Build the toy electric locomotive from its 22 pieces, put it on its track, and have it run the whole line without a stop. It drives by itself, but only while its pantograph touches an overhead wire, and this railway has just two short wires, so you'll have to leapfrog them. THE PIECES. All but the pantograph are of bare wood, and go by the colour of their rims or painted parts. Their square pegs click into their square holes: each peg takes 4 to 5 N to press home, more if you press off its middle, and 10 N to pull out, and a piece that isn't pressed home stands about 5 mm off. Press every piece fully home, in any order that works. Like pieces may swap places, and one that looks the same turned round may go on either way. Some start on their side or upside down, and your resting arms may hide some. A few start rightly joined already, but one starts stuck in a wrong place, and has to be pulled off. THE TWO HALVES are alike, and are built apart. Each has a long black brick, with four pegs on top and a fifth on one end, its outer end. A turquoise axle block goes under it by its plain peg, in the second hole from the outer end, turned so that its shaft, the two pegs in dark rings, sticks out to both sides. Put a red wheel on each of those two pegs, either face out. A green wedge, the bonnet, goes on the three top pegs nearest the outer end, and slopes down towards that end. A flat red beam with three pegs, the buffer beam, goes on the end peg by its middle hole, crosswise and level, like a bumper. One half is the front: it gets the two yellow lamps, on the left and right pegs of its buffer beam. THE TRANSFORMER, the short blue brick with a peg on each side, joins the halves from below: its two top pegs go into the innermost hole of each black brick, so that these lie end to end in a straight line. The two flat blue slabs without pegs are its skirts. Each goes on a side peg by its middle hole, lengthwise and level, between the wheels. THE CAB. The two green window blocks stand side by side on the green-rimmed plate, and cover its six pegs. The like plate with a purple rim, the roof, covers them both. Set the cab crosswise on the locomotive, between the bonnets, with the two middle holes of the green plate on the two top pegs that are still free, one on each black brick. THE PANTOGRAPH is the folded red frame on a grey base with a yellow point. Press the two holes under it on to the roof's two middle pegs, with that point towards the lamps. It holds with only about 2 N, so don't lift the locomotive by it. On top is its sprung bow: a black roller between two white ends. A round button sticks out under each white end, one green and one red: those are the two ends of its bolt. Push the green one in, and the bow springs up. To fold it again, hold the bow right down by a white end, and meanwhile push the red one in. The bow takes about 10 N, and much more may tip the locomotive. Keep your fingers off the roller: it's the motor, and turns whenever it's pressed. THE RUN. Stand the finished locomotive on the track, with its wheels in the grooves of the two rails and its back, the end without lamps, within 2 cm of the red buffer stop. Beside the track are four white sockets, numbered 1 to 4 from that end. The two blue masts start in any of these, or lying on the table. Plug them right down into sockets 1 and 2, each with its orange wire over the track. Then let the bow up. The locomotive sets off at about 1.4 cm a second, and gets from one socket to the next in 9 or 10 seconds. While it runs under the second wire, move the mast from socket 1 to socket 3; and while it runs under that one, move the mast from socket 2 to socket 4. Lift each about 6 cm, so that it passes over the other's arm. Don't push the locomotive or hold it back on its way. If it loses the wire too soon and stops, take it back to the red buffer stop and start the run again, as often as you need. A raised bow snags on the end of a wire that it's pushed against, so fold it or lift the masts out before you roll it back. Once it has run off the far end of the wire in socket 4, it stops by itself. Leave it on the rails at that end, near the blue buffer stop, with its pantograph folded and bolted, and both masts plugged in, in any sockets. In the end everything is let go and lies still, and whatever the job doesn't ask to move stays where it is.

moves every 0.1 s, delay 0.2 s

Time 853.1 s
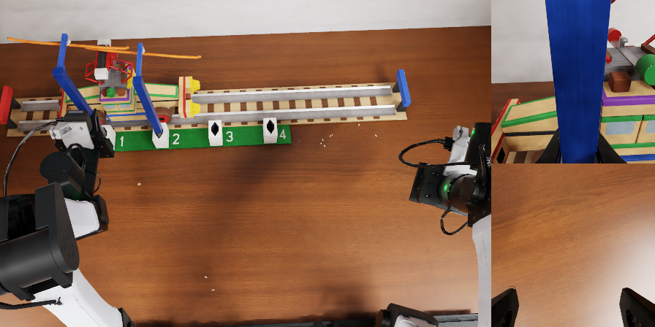C569 R588679310512592537596500470068 L417689360498504600600502502016

L503532490490500497490
L503532491490500497490
L503532491490500497490
L503532491490500497490
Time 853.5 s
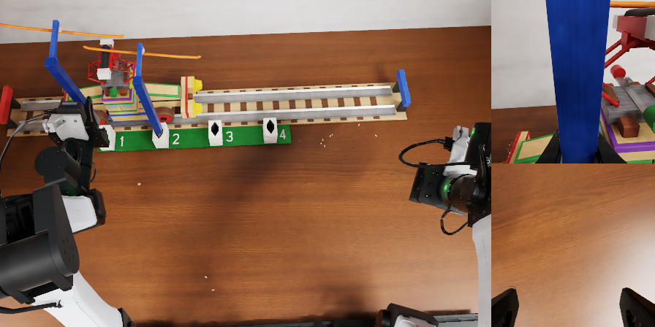C569 R588679310512592537596500470068 L417684361498499600600504502016

L503532491490500497490
L503532491490500497490
L503532491490500497490
L503528491491500498490
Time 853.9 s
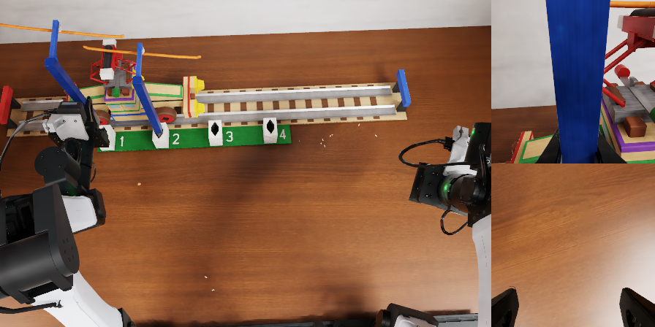C569 R588679310512592537596500470068 L417684361498499600600504502016

L502521494494500499490
L501515496496500499490
L501515496496500499490
L501515496496500499490
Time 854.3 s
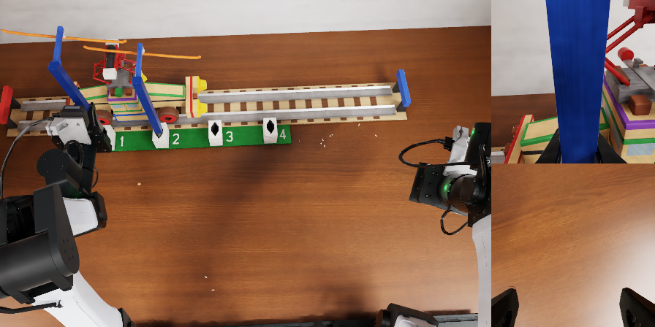C569 R588679310512592537596500470068 L417688360498504600600502502016

L501515496496500499490
L501515496496500499490
L501514496496500499490
L500511498497500500490
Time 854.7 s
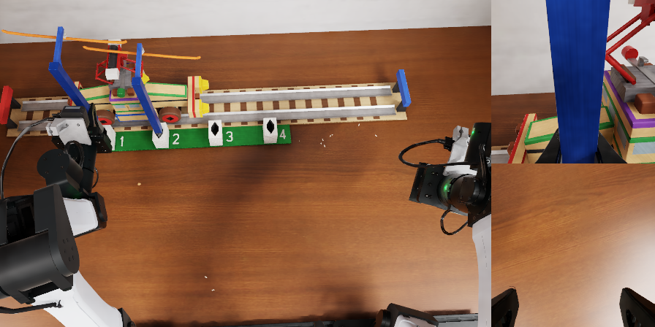C569 R588679310512592537596500470068 L418688360498505600600502502016

L500508499
L500507499
L500506499
L500506499
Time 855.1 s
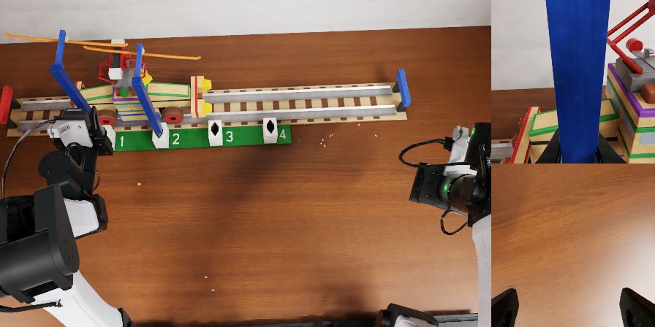C569 R588679310512592537596500470068 L418690359498506600600501501016

L500506499
L500506499
L500506499
L500506500
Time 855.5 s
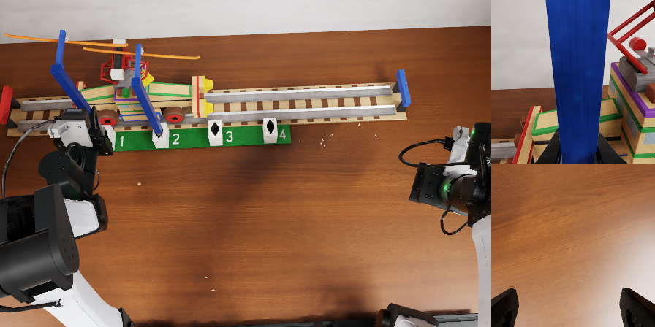C569 R588679310512592537596500470068 L418690359498506600600501501016

L500506500
L500505500
L500503500
L500503500
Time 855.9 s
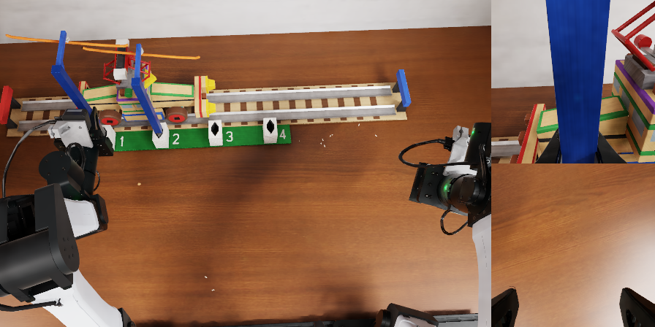C569 R588679310512592537596500470068 L418691359498507600600501501016

L500503499
L500503500
L500503500
L500502500
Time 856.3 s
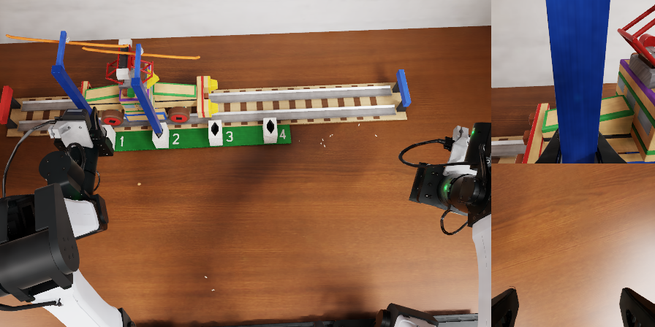C569 R588679310512592537596500470068 L418691359498507600600501501016

L499502500
L500503500
L500503500
L500503500
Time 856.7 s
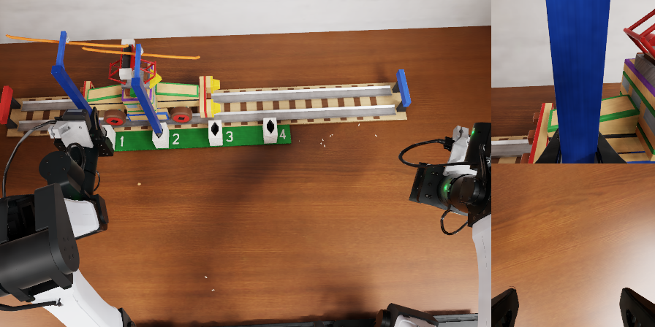C569 R588679310512592537596500470068 L418691359498507600600501501016

L500503500
L500503500
L500502500
hold
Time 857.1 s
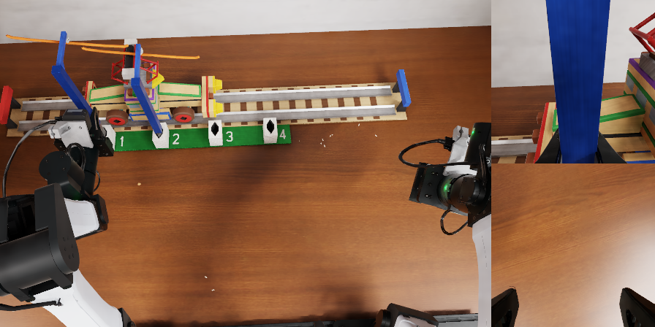C569 R588679310512592537596500470068 L418691359498507600600501501016

hold
hold
hold
hold
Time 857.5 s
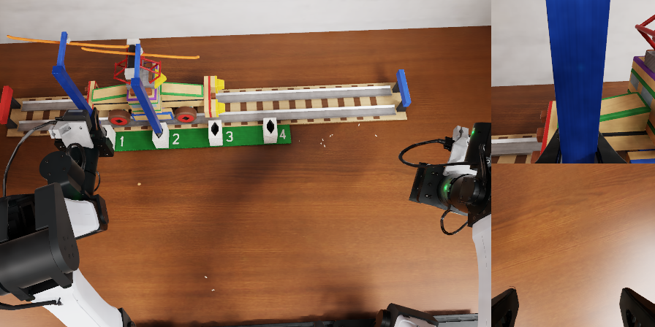C569 R588679310512592537596500470068 L418691359498507600600501501016

hold
hold
hold
hold
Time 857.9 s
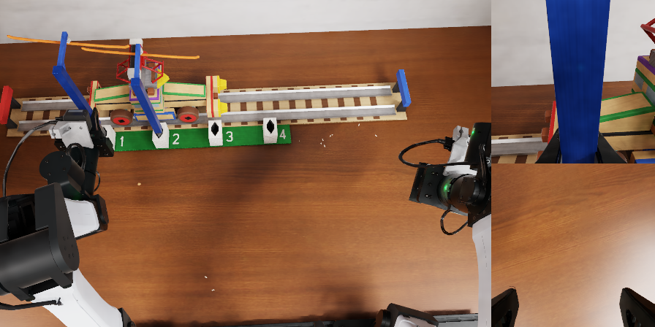C569 R588679310512592537596500470068 L418691359498507600600502501016

hold
hold
hold
hold
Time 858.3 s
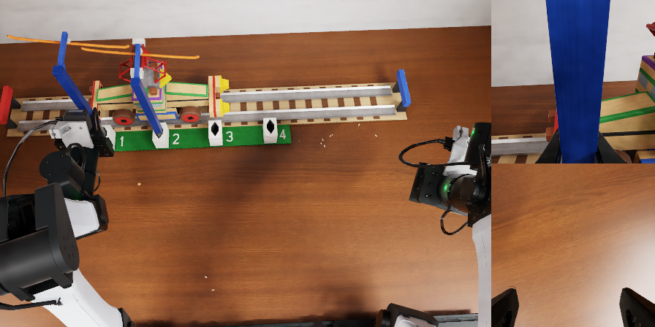C569 R588679310512592537596500470068 L418691359498507600600502501016

hold
hold
hold
hold
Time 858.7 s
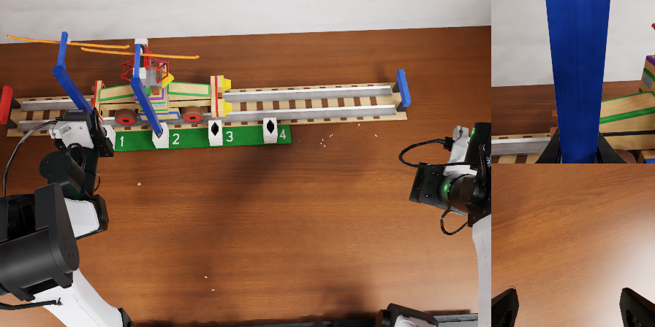C569 R588679310512592537596500470068 L418691359498507600600502501016

hold
hold
hold
hold
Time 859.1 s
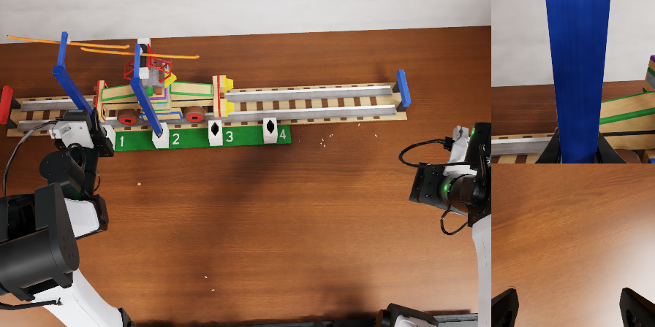C569 R588679310512592537596500470068 L418691359498507600600502501016

hold
hold
hold
hold
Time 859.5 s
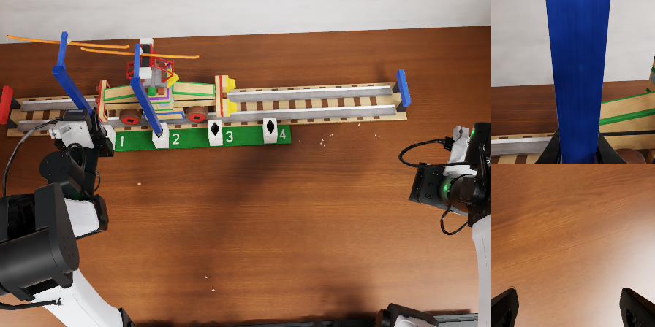C569 R588679310512592537596500470068 L418691359498507600600502501016

hold
hold
hold
hold
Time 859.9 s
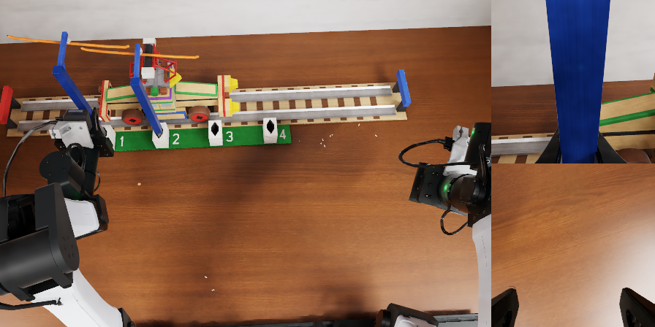C569 R588679310512592537596500470068 L418691359498507600600502501016

hold
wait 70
L500513495494500497490
L501526489487501494490
L502537485486500494490
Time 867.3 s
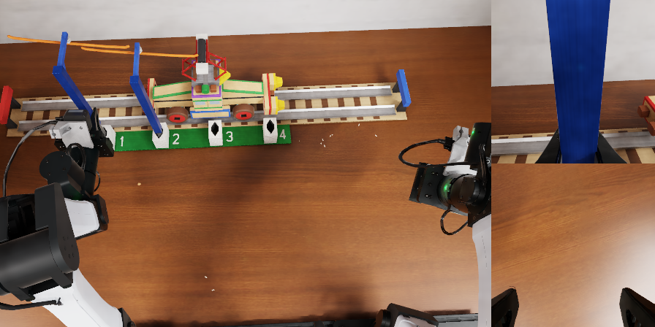C569 R588679310512592537596500470068 L418692359498508600600501501016

L504550481486500494490
L504552481487500494490
L505563481483501493490
L505573481480500492490
